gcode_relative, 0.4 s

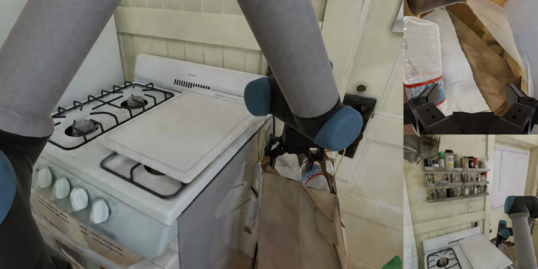R 548 -315 -61, 9 2 -100, -21 98 0, 85. Camera -89 -296 394, 80 30 -51, 35 -94 0

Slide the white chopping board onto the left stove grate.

G91 G1 X-6.9 Y8.6 Z64.7 A-0.5 B1.9 C7.5 S85.0
